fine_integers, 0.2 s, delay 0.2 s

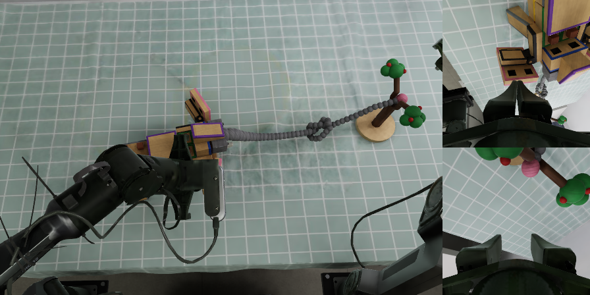R 424 -500 207, 45 -19 -87, 70 68 22, 38. L 215 19 191, 24 -42 -88, 96 0 27, 0. Camera 3 -12 856, 38 -1 -93, -3 -100 0
42362,-49988,20683,10937,23910,209,3823,21521,1851,19144,19271,18143,-1504,0

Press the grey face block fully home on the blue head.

42358,-49977,20674,10914,23925,207,3842,21992,2222,21102,19048,18246,-1503,0
